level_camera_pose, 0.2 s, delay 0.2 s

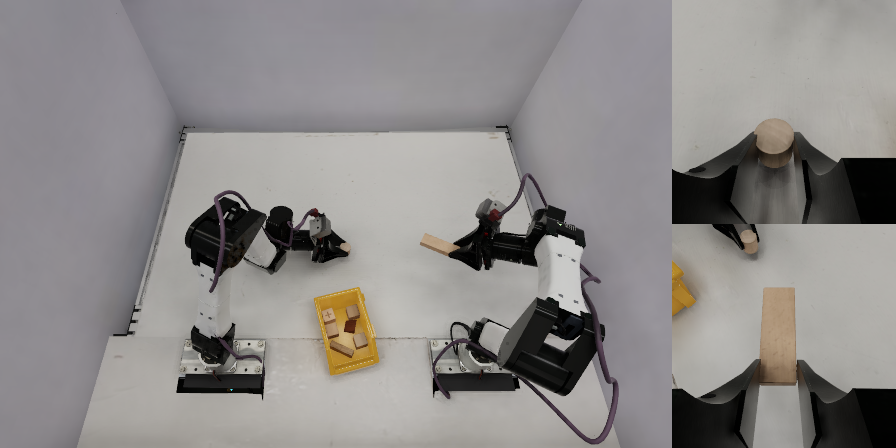R 287 795 384, -81 41 42, 49 8 87, 30. L 18 919 451, 99 15 5, 6 -4 -100, 29. Camera 963, 0 87 50, 100 0 0
R572699346419541542549508587030 L505730363599515505506496400029

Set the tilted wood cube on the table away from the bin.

R572699346419541542549508587000 L506729365600510502502501400000
